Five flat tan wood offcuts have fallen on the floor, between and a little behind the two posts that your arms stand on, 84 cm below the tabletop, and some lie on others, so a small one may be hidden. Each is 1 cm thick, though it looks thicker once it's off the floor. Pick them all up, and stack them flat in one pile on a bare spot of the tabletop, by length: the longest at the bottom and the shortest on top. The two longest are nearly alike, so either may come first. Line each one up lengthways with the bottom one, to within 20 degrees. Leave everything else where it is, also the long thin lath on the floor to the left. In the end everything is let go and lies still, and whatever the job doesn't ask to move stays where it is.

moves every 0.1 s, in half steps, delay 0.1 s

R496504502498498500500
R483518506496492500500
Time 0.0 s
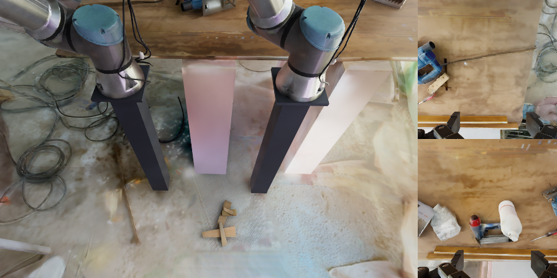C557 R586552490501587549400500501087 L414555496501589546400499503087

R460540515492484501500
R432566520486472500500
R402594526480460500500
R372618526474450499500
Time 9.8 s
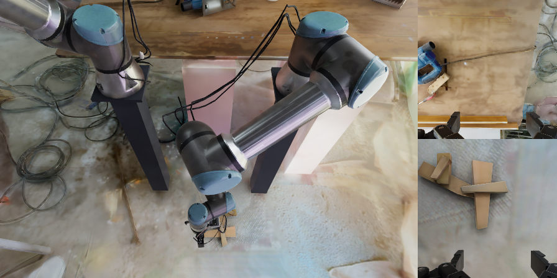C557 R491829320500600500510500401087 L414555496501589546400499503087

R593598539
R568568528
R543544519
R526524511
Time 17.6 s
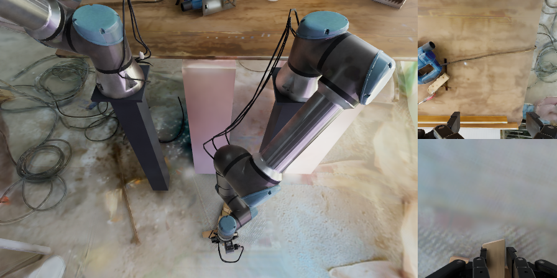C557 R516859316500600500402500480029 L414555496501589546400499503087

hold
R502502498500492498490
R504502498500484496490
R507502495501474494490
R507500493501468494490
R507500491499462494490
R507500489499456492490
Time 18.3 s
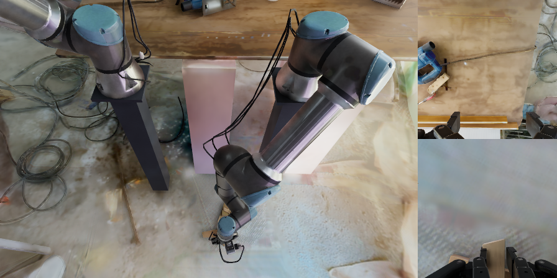C557 R517859316502600500405502469029 L414555496501589546400499503087

R507500489499452492490
R505500489499450490490
R505500489497448490490
R505500491497446490490
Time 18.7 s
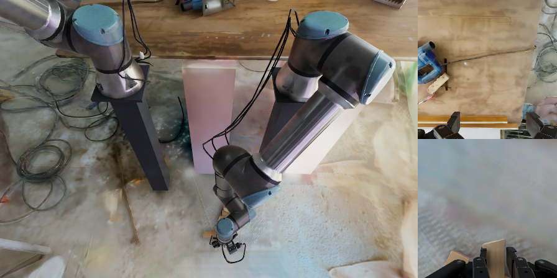C557 R518859314505600501413505451029 L414555496501589546400499503087

R507500491497444490490
R505500491497444490490
R505500491495442491490
R505498489495440489490
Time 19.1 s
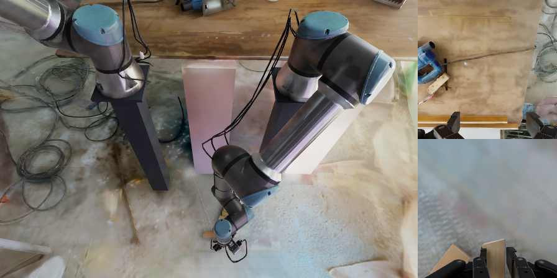C557 R518859313509600501427507432029 L414555496501589546400499503087

R507500489493440489490
R507500489493440489490
R505500491493440489490
R505500491493440489490
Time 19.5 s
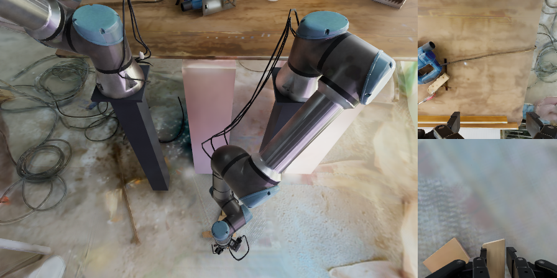C557 R519859312514599501446508416029 L414555496501589546400499503087

R505500491491442489490
R505500491491442489490
R505502491491444489490
R505502491491446489490
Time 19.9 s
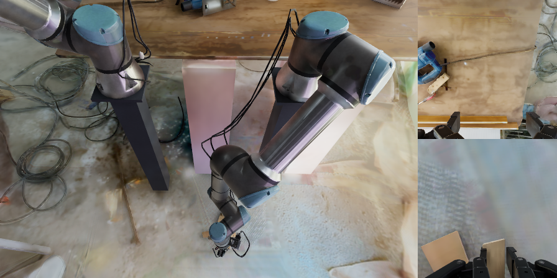C557 R520859311518598501469507405029 L414555496501589546400499503087

R505504491491448489490
R505504491491450489490
R505506493491454491490
R505508495491456491490
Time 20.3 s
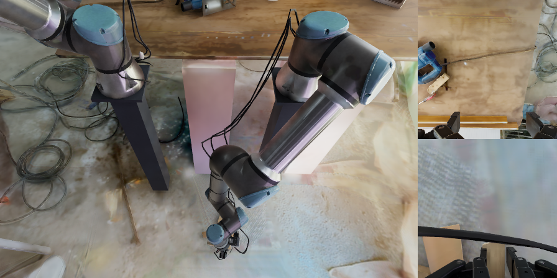C557 R520859309522598502490504401029 L414555496501589546400499503087

R508510497491458491490
R510510497491462491490
R508510499493472493490
R508512499496482497490
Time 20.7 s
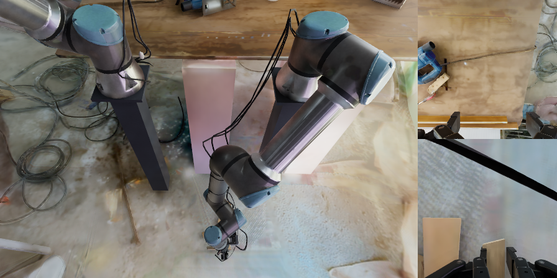C557 R520860308525597502507500400029 L414555496501589546400499503087

R506512501498490498490
R506512501
R506512503
R506512503
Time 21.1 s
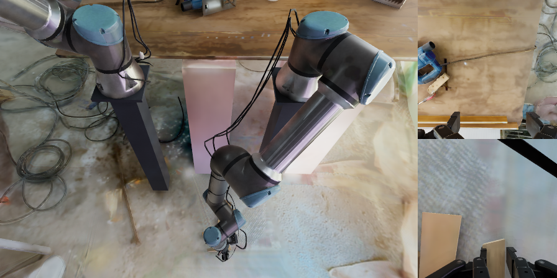C557 R520861308525597502511499401029 L414555496501589546400499503087

R506510503
R506510503
R506510503
R504510503
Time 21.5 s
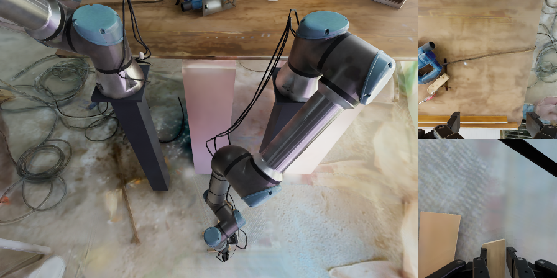C557 R520862308525597502511499401029 L414555496501589546400499503087

R504510503
R504510503
R505510505
R507510505
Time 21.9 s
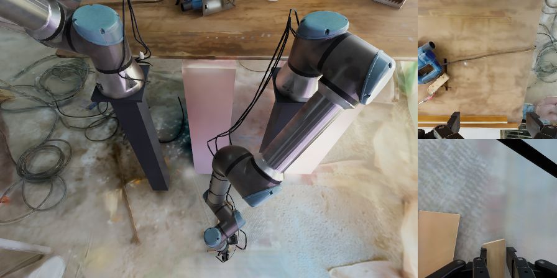C557 R520863308525597502511499401029 L414555496501589546400499503087

R507510505
R507508505500500498520
R504506503500500498520
R504504503500500498520
